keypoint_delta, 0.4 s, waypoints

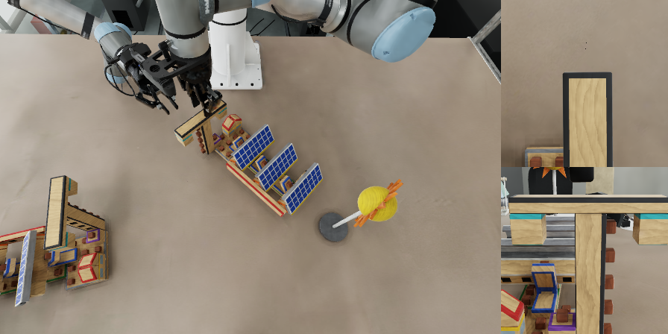R -224 597 491, 66 31 -69, -72 -1 -69, 31. L -102 479 399, -1 100 -1, -73 0 69, 42. Camera 697, 5 90 43, 100 -5 0

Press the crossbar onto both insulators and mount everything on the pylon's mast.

R500500500497500497503500503 L589490537435477423453497473
